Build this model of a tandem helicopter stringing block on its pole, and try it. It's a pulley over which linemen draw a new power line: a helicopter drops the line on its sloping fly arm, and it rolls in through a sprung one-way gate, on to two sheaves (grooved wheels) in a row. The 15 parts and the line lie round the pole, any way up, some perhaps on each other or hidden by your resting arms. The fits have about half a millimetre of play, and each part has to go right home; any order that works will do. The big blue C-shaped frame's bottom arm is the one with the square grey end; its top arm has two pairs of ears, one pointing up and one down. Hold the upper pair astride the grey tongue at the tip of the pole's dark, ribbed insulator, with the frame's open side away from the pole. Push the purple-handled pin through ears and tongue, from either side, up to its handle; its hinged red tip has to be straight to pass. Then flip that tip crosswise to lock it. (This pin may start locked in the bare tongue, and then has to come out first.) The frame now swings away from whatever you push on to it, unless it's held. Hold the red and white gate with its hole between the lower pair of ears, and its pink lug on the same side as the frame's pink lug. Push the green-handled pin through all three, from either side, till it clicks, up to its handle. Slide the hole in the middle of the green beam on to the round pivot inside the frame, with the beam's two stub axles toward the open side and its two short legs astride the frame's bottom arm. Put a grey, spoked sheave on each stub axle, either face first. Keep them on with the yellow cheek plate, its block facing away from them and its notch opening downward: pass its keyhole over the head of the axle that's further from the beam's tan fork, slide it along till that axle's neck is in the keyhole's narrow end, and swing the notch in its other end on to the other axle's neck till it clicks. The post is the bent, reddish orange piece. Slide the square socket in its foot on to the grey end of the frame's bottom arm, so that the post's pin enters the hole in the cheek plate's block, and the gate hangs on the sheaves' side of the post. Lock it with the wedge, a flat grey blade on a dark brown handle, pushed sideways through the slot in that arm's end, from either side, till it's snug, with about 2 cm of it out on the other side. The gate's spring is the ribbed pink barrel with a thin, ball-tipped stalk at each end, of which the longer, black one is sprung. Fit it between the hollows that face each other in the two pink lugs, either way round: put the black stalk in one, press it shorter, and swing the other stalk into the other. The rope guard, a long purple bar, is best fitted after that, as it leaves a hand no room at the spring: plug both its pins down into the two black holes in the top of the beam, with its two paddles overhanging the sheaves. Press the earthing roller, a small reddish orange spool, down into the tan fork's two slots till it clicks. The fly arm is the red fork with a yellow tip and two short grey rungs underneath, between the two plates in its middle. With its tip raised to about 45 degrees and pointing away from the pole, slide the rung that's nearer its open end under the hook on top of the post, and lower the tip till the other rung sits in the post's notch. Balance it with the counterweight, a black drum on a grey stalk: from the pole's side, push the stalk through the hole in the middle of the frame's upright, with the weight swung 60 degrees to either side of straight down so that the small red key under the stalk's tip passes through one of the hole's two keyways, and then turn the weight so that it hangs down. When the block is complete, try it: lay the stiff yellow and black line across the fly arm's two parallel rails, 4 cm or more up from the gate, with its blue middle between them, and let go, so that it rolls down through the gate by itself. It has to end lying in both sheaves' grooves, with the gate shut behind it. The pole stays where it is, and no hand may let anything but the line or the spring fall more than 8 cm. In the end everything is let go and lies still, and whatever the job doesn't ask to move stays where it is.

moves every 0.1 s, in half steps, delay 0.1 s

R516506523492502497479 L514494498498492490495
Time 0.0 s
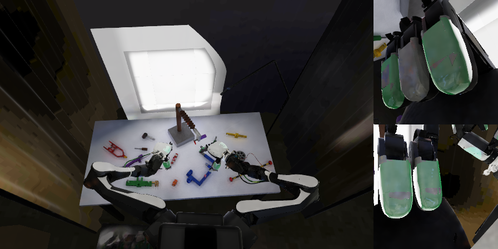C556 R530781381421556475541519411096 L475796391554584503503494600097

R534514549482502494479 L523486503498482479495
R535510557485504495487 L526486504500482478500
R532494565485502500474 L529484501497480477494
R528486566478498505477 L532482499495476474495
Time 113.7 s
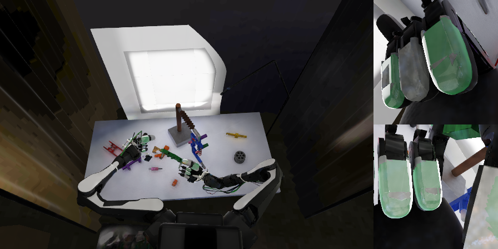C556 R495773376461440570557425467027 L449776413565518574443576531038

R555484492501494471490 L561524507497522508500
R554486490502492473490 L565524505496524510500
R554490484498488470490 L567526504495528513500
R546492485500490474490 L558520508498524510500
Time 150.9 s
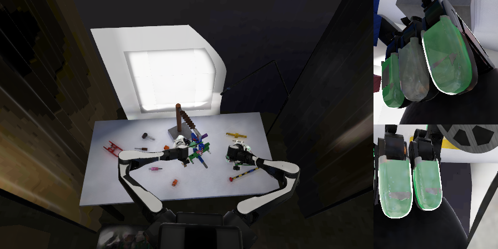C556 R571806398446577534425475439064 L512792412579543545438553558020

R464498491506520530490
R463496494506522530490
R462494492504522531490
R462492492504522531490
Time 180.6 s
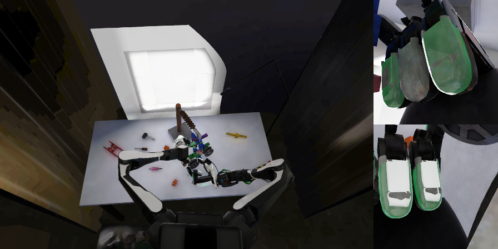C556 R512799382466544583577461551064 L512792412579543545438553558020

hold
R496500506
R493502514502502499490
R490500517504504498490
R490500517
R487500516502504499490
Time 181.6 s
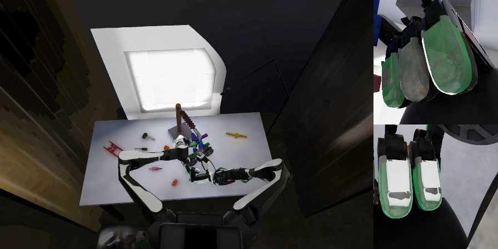C556 R509800387471543585578459548064 L512792412579543545438553558020

R492500512503502501490
R491500515503504501490
R492500512
R494500507
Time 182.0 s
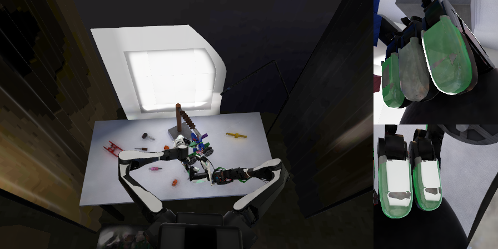C556 R508800388472542586578458546064 L512792413578543545438552558020

R498498505
R498498505
R498498505
R498498505
R499498503
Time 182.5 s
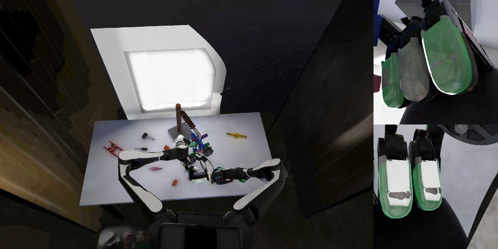C556 R507800389473542587579458545064 L512792413578543545438552558020

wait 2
R501498502500500500520
R501500502500500500520
R501498502500500500514
R502504499499500498509 L497500503
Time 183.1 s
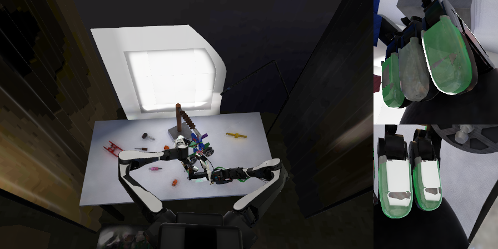C556 R507799389472541587579458545071 L513792412579542545438554557020

R504504498499500498506 L497500503
R504504498499500498505 L497500503
R501504497499500498505 L497500503
R501504497
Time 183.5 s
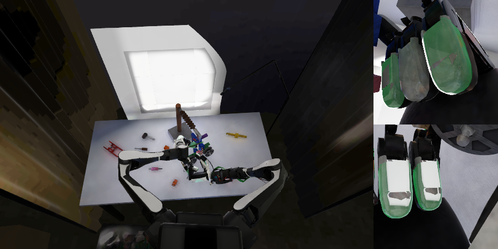C556 R507799389472541587579458545075 L512792412579542545438554557020

hold
hold
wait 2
R513498475
R526496452
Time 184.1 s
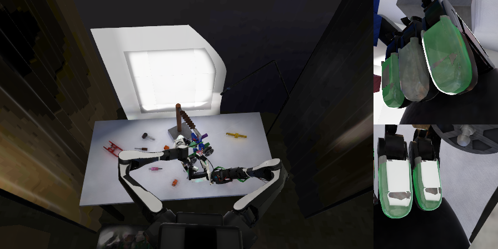C556 R507799389472541587579458545076 L512792412579542545438553558020

R548486449490504502500
R564476460484508503500
R566470477487510501500
R572470502487514501493
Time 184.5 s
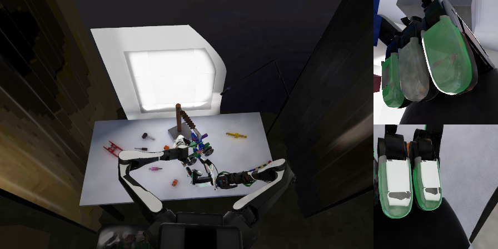C556 R514796381473545585581462545076 L512792413579542545438553558020

R578470519486518502493
R580466529486518502500
R557474522493512499500
R555476529497512499493
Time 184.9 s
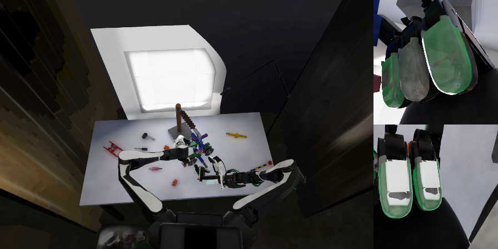C556 R526791383481554582586469541073 L512792413579542545438553558020

R562480535494514500493
R572480541494516502495
R558484534497512499500
R557490537497512499494
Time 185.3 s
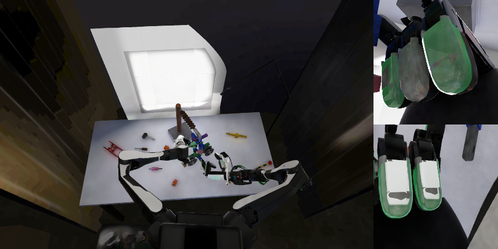C556 R536788388486558580589472535067 L512792413579542545438553558020

R559488542496512502494
R568490547496512502500
R550490537500508500500
R550492537500508500494
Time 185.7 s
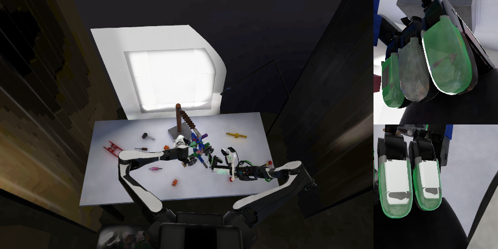C556 R546787396491561579592475530062 L512792413579542545438553558020

R555494542498510501494
R564494549498512501500
R548496536500510500500
R546496537500508500494
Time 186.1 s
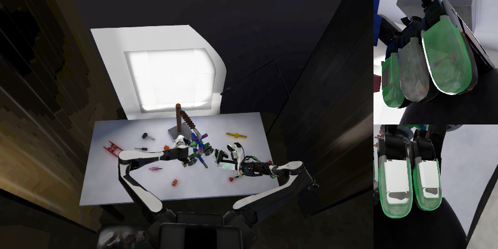C556 R556786403496563578594476524057 L512792413579542545438553558020

R552500541499510503494
R560498551499512503500
R541502535498508501500
R538500534500506500495
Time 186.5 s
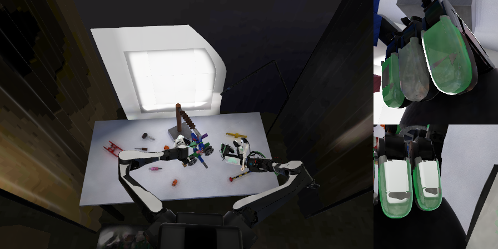C556 R566786411501564577596477518052 L512792413579542545438553558020

R545500540499508503495
R556500550499510503500
R542500537499508503500
R540502538499508503495
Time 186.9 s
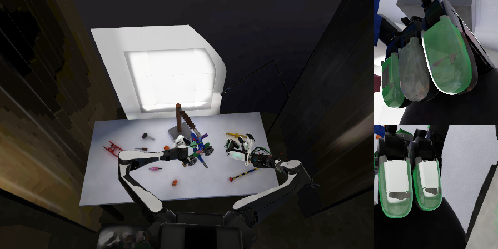C556 R575785418505565576597478513048 L512792413579542545438553558020

R544506542498508505495
R554506551500510504500
R537506536499508503500
R533510536498508505500
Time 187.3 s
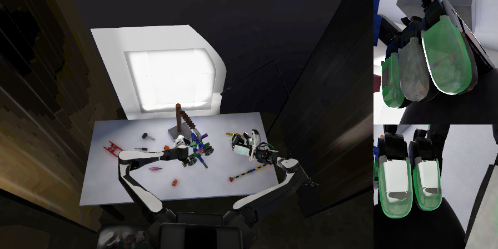C556 R584786426508566575598481507044 L512792413579542545438553558020

R538512543497510508500
R549514553497512508500
R533512538499508503500
R525520539499510507500
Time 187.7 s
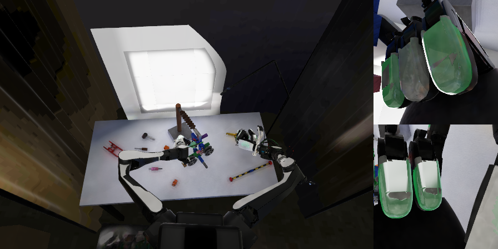C556 R593787434511568572599485500044 L512792413579542545438553558020

R524530542495512513500
R526532546495514513500
R517530536495510509500
R504532529494508511500
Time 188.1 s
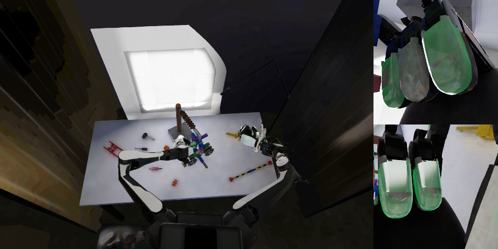C556 R600790442513571569599491491044 L512792413579542545438553558020

R497530523494506511500
R493526518496506510500
R491522515498504510500
R492520512497504508500
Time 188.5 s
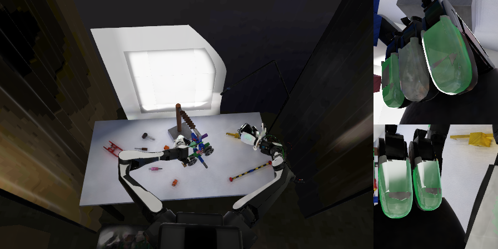C556 R601795446512575565599496486044 L512792413579542545438553558020

R496518510496504506500
R497516512496504506500
R497514512499504507500
R496510510500504506500
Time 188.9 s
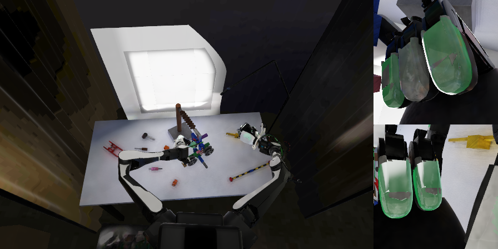C556 R602797448511577563599499483044 L512792413579542545438553558020

R493510505
R494506500
R496502500
hold
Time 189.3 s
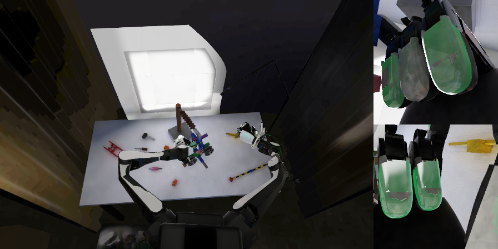C556 R601798449511577563598501482044 L512792413579542545438553558020

hold
R479518487
R461538473
R453548466496498500500
R451556462493498499500
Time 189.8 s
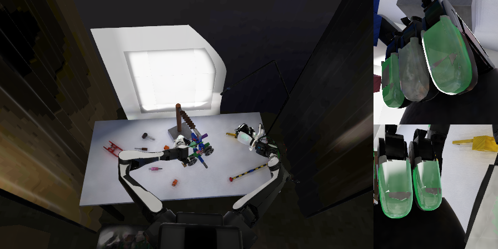C556 R597801447510575565598502481044 L512792413579542545438553558020

R453554466
R456552467
R465558484
R474562500
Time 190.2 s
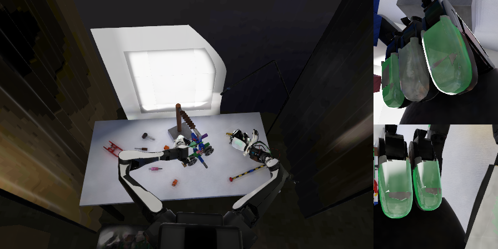C556 R589809442511576564598501482044 L512792413579542545438553558020

R486554513
R490546517
R489530511498498501486
R488518503500498500486
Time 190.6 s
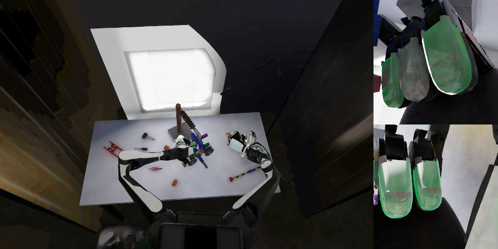C556 R588817444511577563598501481042 L512792413579542545438553558020

R490508498500498500491
R495504498
hold
hold
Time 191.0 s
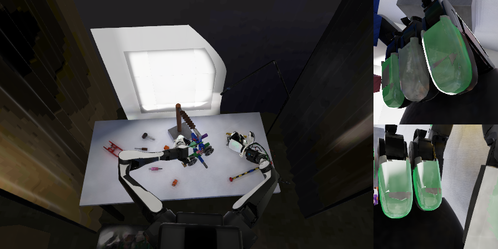C556 R587818444510577563598501482031 L512792413579542545438553558020

hold
R500500500500500500492
R500500500500500500492
R500500500500500500494
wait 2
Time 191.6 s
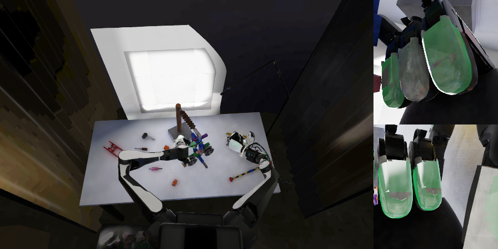C556 R587818444511577563598501482024 L512792413579542545438553558020

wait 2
R500500500500500500488
R500500500500500500488
R500500500500500500492
R500500500500500500494
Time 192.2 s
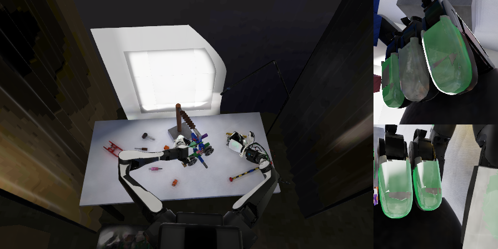C556 R587818444511577563598501482018 L512792413579542545438553558020

R500500500500500500494
R500500500500500500494
R500500500500500500485
hold
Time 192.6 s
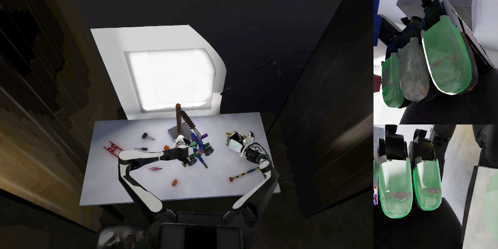C556 R587818444511577563598501482018 L512792413579542545438553558020

hold
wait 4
R501484502
R501466502
R503456503
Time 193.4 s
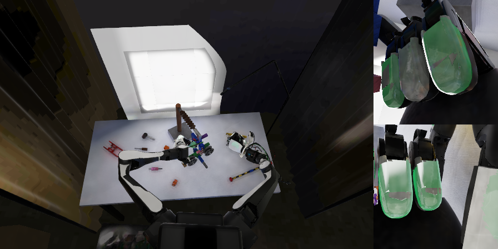C556 R587818444511578562598501482018 L512792413579542545438553558020

R509446505
R511460506
R511476506
R508490503
